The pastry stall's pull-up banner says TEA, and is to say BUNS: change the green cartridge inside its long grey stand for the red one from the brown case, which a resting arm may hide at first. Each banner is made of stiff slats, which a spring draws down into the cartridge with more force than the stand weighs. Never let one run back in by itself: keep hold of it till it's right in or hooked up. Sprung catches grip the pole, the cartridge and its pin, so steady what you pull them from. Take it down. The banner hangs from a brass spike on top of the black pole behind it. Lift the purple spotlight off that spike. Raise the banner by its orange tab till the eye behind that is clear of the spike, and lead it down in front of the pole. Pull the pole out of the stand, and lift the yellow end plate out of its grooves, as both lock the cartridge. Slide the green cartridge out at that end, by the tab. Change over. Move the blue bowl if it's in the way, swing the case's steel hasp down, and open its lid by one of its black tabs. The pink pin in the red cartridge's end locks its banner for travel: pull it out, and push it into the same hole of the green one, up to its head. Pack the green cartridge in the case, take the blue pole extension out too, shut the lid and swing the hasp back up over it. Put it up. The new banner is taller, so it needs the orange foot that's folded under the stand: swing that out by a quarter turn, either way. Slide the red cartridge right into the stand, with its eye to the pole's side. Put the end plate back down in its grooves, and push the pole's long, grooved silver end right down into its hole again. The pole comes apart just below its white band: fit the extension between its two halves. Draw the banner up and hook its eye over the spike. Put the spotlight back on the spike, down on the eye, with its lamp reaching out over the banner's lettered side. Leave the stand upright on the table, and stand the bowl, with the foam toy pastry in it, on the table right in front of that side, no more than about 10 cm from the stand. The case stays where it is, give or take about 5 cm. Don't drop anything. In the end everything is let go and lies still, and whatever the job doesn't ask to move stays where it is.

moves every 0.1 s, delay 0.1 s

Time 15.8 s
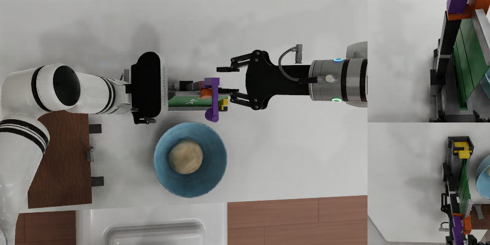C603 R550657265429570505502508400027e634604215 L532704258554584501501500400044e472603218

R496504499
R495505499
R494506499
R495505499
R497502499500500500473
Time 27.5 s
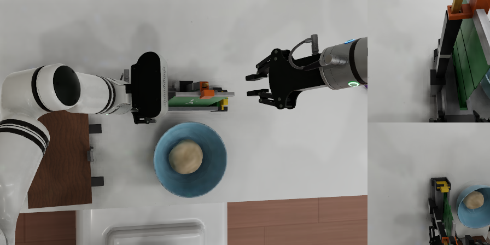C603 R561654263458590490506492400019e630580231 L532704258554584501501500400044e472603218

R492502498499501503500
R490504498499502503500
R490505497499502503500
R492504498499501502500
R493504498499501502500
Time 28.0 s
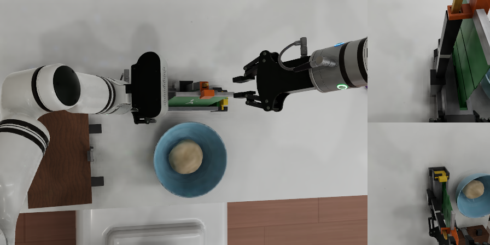C603 R556655262453588490503491400019e629582230 L532704258554584501501500400044e472603218

R493503499499501502500
R493504499499501502500
R493503499499501502500
R496502499
hold
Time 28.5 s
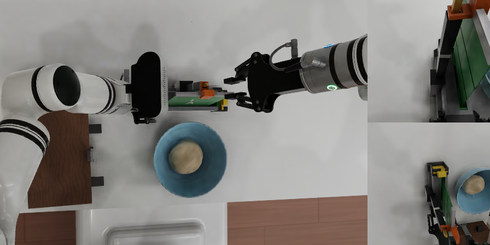C603 R553657262451587490502489401019e628584230 L532704258554584501501500400044e472603218

hold
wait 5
R496506498
R493511497
R494513496
R497509498
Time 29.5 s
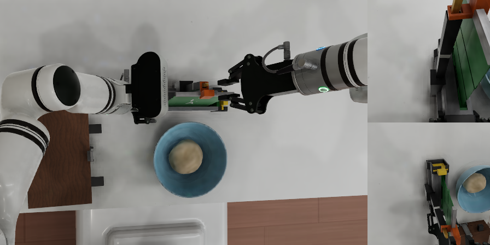C603 R551659261450586490502489401018e627586230 L532704258554584501501500400044e472603218

R497508498
R497508498
R497507498
R498507499
R497507499
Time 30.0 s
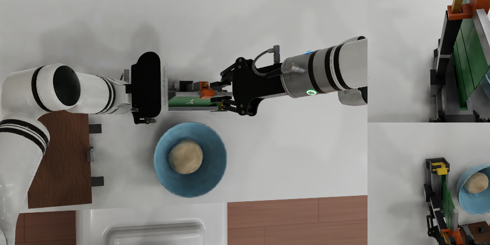C603 R549663260450586490502489401018e626587229 L532704258554584501501500400044e472603218

R497507499
R499504499500500500482
R500502499500500500482
R501501500500500500490
R501501500500500500490
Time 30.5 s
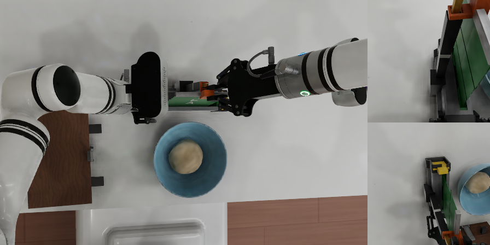C603 R548665260450586490502489401011e625589229 L532704258554584501501500400044e472603218

R501501500500500499490
hold
hold
hold
hold
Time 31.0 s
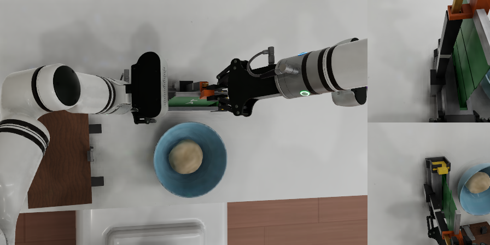C603 R548665260450586490502489401011e625588229 L532704258554584501501500400044e472603218

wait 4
R500492501
R500483502
R499477502501500501490
R497475502 L498502500
R496482497505500502490 L496503499
R496489492508500502490 L496503499
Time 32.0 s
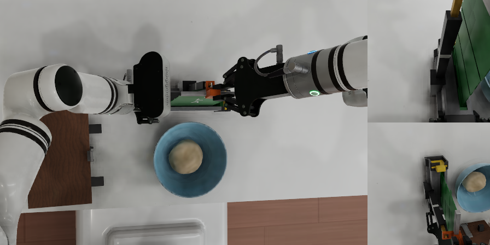C603 R549659260452587491501491400011e627586230 L533704258555583501502500400044e472603218

R497496490508500503490 L496503499
R498499491507500502490 L497502499
R499506496504500501490
R499513499
R498524501
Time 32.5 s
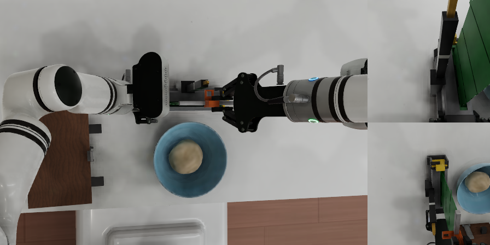C603 R549660256451587500501501400011e633588226 L533704258554584501501500400044e472603218

R498531501
R498525500
R498525500
R498530500
R498526500
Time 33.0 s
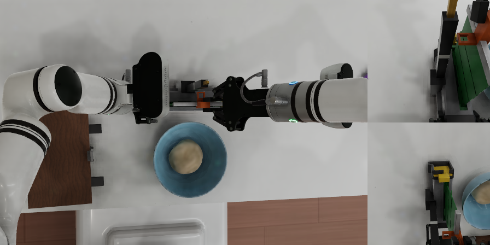C603 R549675256451587500502501400011e631595223 L533704258554584501501500400044e472603218

R497522500
R497521500
R498519500
R498515500
R498509500
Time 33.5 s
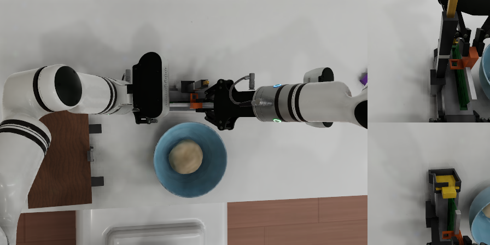C603 R549687256451587500502501400011e628601221 L533704258554584501501500400044e472603218

R497507500
R497506500
R497506500
R498505500
R497505500
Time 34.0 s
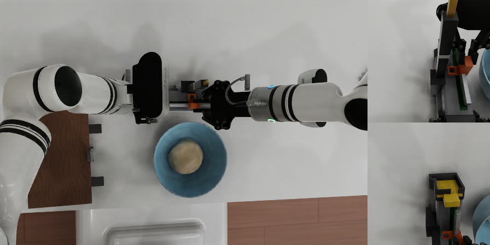C603 R549691256451587500502501400011e626603220 L533704258554584501501500400044e472603218

R497506500
R498504500
R498501499
R498501499
hold
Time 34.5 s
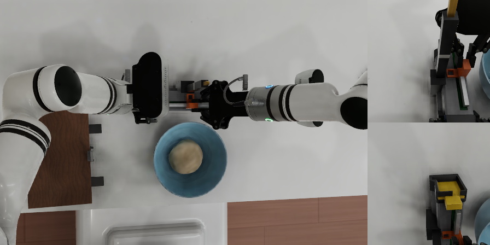C603 R549693256450587500501501400011e625604220 L532704259554584501501500400044e472603218

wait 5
R499501499500500500514
R499501499500500500509
R499500499500500501506
hold
hold
hold
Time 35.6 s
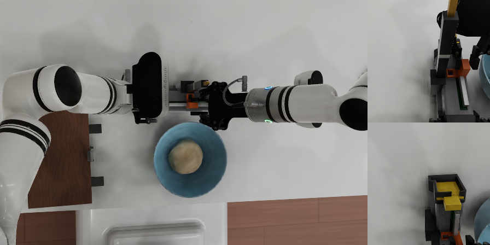C603 R548694256450587500501501400020e625604219 L532704259554584501501500400044e472603218

R507486502
R515472503
R519471518499500507508
R516475531498500513508
R506495524498503509505
R492509507498502503500
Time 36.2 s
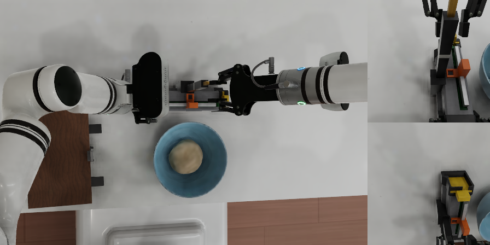C603 R554683262441581499503501400026e630601220 L532704259554584501501500400044e472603218

R485512498
R488509501500499502500
R492506501
R493505500
R493505500
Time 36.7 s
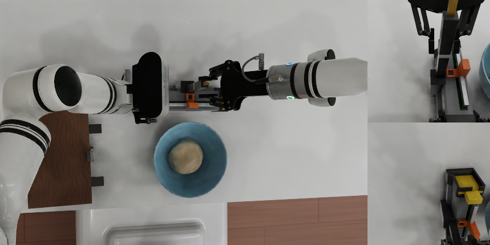C603 R551688265438579499502500400027e623603221 L532704259554584501501500400044e472603218

R493505500
R494505499
R493505500
R495503500
R496500500500500500474
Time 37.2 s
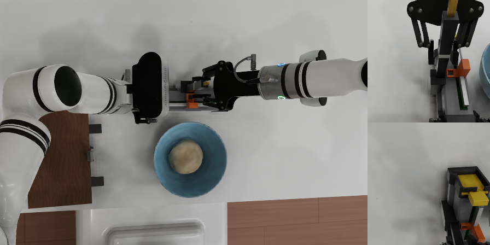C603 R548690265438579499502500400027e620604221 L532704259554584501501500400044e472603218

R498499500500500500474
R499499500500500500486
R499500499500500500488
R499500499500500500488
R500500499500500500488
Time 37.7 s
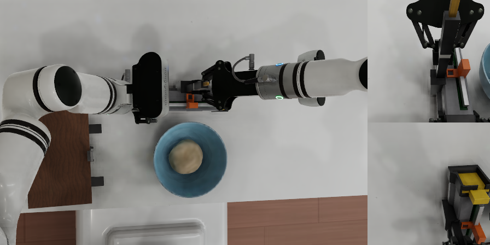C603 R548690265438579499501500400013e619604221 L532704259554584501501500400044e472603218

R500500500
R500500500
hold
hold
R499494499
R499489500
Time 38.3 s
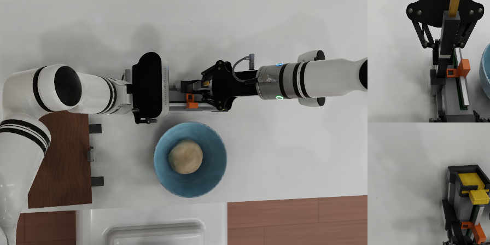C603 R548690265439579499501500400013e620603221 L532704259554584501501500400044e472603218

R500478500
R500469500
R506468501502498499490
R512473503504497496490
R527487507507494490490
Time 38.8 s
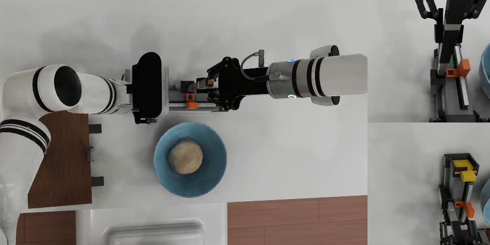C603 R547678265438579499502500400013e626600222 L532704259554584501501500400044e472603218

R536496510509491487490
R538499511510491486490
R538499511510491486490
R538499510510491485490
R538499511510492485490
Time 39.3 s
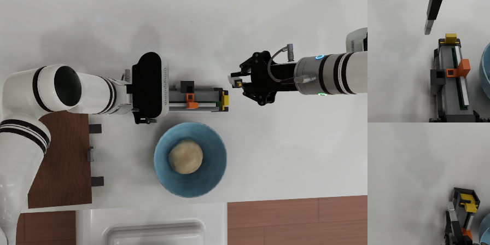C603 R565675268459591504519513403013e633591225 L532704259554584501501500400044e472603218

R537499511510491486490
R538499511510491486490
R537500511510491486490
R536502511510491486490
R536505510510492486490
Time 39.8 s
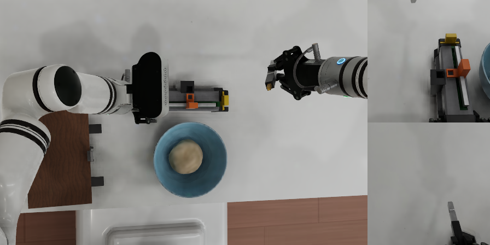C603 R583676272482597515539522411013e638585225 L532704259554584501501500400044e472603218

R535507510510492486490
R534511509510491486490
R533513509510491486490
R533515509510491486490
R532517509509491486490
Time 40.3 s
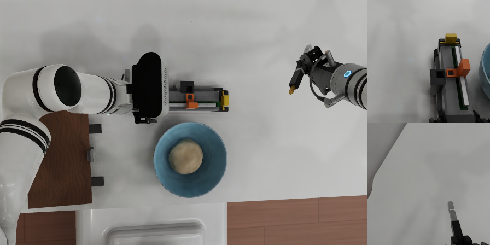C603 R601680277503595531559524423013e640584224 L532704259554584501501500400044e472603218

R530518507509491486490
R530517507509491487490
R530517506509491487490
R531517507509491486490
R530518506509491486490
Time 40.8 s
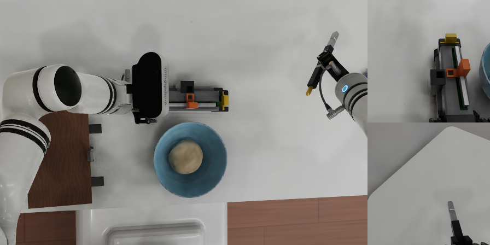C603 R617688281520585549576518437013e641590221 L532704259554584501501500400044e472603218

R530518507509491487490
R531519506509491486490
R531518506509491486490
R527520504508492487490e473502514
R522516508507492488490
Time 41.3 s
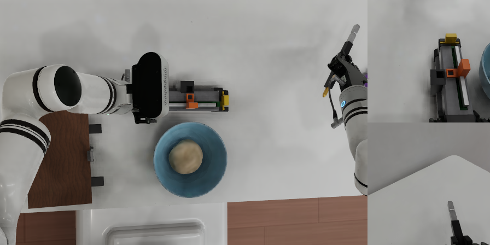C603 R634698284532569565587507451013e638599217 L532704259554584501501500400044e472603218

R511509511505492491490
R504512505502495496490
R500514502
R498514501
R500513499e484509498
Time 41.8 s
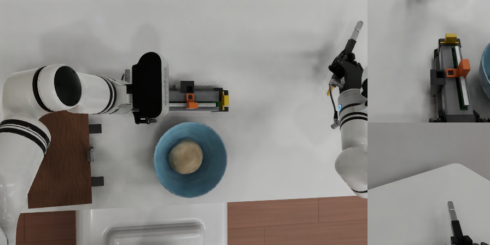C603 R639704287533562572591500458013e627603220 L532704259554584501501500400044e472603218

R500510499e484507500
R498506502
R499506502
R501508500
R500509499e485507497
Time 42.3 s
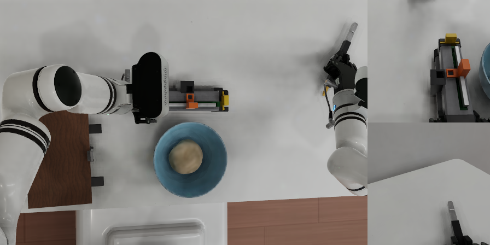C603 R639709287533562572591500458013e622606219 L532704259554584501501500400044e472603218

R500506498e484504500
R497501502
R499499503
hold
hold
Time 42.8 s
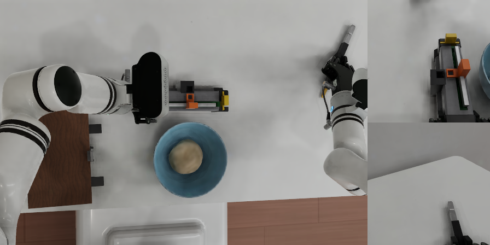C603 R639711286533562571591500458013e618607218 L532704259554584501501500400044e472603218

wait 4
R500500500501500499515
R500500500501500499515
R500501497500500500513
R501501498
R502499501
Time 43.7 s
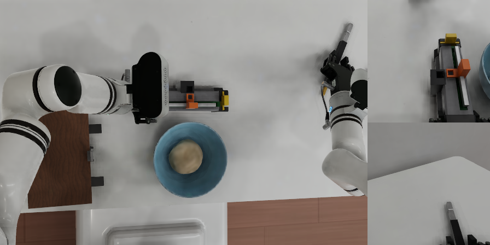C603 R639711286532562572591500459027e618607218 L532704259554584501501500400044e472603218

hold
hold
R498486495
R496471491
R489468494497504505507
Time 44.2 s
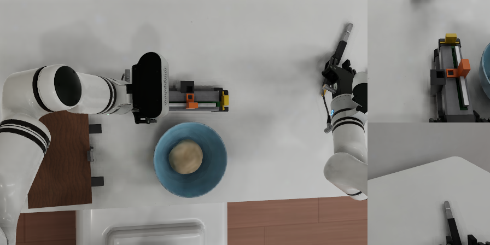C603 R638708284533562571591500458027e619604221 L532704259554584501501500400044e472603218

R483473494493508510506e497453529
R478478495492509513500e496453524
R477481495492508513500
R478483493492509514500
R478483493491510514500
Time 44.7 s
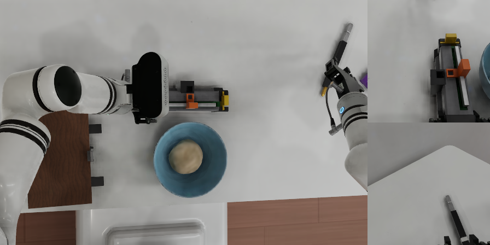C603 R629698278528577558583511445032e620583232 L532704259554584501501500400044e472603218

R478483493491510514500
R476482493492509514500
R477483492492509514500
R476483493491510514500
R476483493491510514500
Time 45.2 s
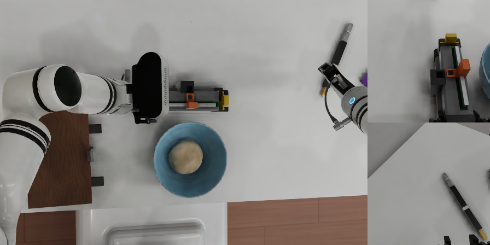C603 R618690273516591539568519429032e624565235 L532704259554584501501500400044e472603218

R476482494492510514500e502473498
R477484493492510513500e499476498
R475486493492511514500
R474489495492510514500
R474492496492512514500
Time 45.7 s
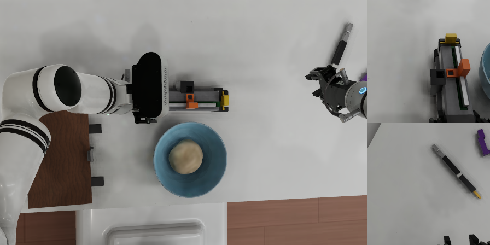C603 R606684267498597523551520417032e624555234 L532704259554584501501500400044e472603218

R473497494491514515500
R477501491490512514500
R477504491490512514500
R475506491490512513500
R473507490490511513500
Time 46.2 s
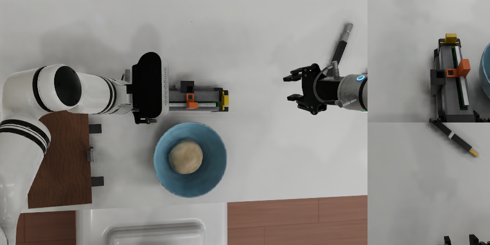C603 R592683265476597510529517406032e636562230 L532704259554584501501500400044e472603218

R472506490490510514500
R473506491490511514500
R472506491490511514500
R470508490490510513500
R471510491491509512500
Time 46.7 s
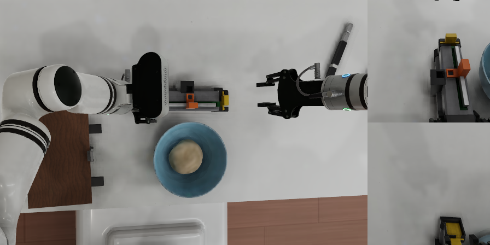C603 R578686261454589502508506401032e640576227 L532704259554584501501500400044e472603218

R480507493494505508500
R487511496497502503500
R488513499
R487513498
R490511499
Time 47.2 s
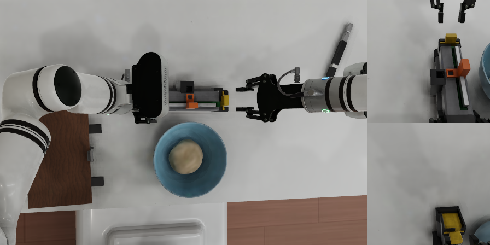C603 R570691259446584499501499400032e636586225 L532704259554584501501500400044e472603218

R493508499
R494506500
R494506500
R494506500
R494506500
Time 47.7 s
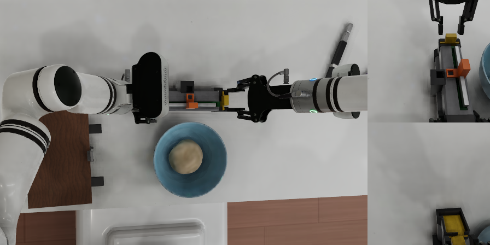C603 R568695259446584499501500400032e633590225 L532704259554584501501500400044e472603218

R494506500
R495503498
R497500499500500501468
R499500500500500501468
R499500501500501501481
